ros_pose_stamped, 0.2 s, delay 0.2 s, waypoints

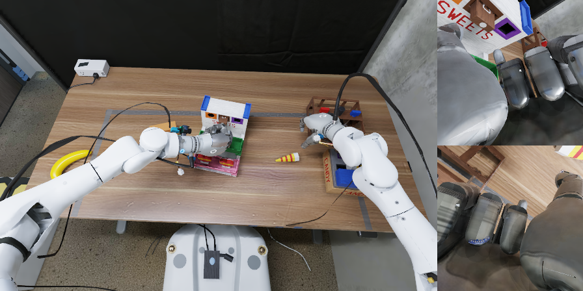R 575 -311 113, 0 -13 -99, -99 14 -1, 52, tips -68 -135 231, -66 -198 232, -28 -145 132, -7 -147 129, 13 -153 122. L 598 -4 129, 94 -21 -25, -22 -98 0, 51, tips -72 138 220, -73 200 220, -33 152 123, -12 153 120, 8 159 113. Camera 157 1 848, 46 0 -89, 1 -100 0
right_pose: {position: {x: 0.5751, y: -0.3109, z: 0.1130}, orientation: {x: 0.653, y: -0.755, z: 0.048, w: 0.044}}
right_gripper: {position: 0.0515}
right_thumb: {thumb_x: -0.0678, thumb_y: -0.1349, thumb_z: 0.2311}
right_index: {index_x: -0.0658, index_y: -0.1983, index_z: 0.2318}
right_middle: {middle_x: -0.0282, middle_y: -0.1452, middle_z: 0.1317}
right_ring: {ring_x: -0.0072, ring_y: -0.1468, ring_z: 0.1291}
right_little: {little_x: 0.0126, little_y: -0.1529, little_z: 0.1221}
left_pose: {position: {x: 0.5985, y: -0.0042, z: 0.1294}, orientation: {x: 0.787, y: -0.085, z: 0.607, w: 0.068}}
left_gripper: {position: 0.0510}
left_thumb: {thumb_x: -0.0719, thumb_y: 0.1377, thumb_z: 0.2195}
left_index: {index_x: -0.0728, index_y: 0.2002, index_z: 0.2202}
left_middle: {middle_x: -0.0326, middle_y: 0.1518, middle_z: 0.1225}
left_ring: {ring_x: -0.0116, ring_y: 0.1532, ring_z: 0.1202}
left_little: {little_x: 0.0083, little_y: 0.1595, little_z: 0.1132}

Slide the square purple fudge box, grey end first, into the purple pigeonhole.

right_pose: {position: {x: 0.5361, y: -0.4212, z: 0.1130}, orientation: {x: 0.647, y: -0.727, z: 0.153, w: 0.170}}
right_gripper: {position: 0.0371}
right_thumb: {thumb_x: -0.0653, thumb_y: -0.1401, thumb_z: 0.2306}
right_index: {index_x: -0.0632, index_y: -0.1911, index_z: 0.2313}
left_pose: {position: {x: 0.5984, y: -0.0037, z: 0.1286}, orientation: {x: 0.787, y: -0.085, z: 0.608, w: 0.066}}
left_gripper: {position: 0.0533}
left_thumb: {thumb_x: -0.0715, thumb_y: 0.1387, thumb_z: 0.2195}
left_index: {index_x: -0.0727, index_y: 0.2000, index_z: 0.2202}
